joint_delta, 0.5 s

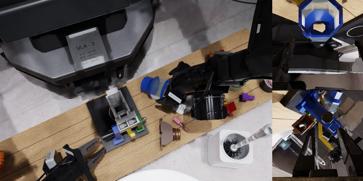R joints 17 143 -115 42 52 113, 298 -58 219, -44 82 -37, -72 -7 70, 28. L joints -18 116 -51 -3 -14 -58, 207 173 230, -34 -35 -88, 70 -71 1, 87. Camera 427 4 912, -33 12 -94, 34 94 0

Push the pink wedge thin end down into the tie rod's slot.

R500500500500500500501 L503551478488501511501
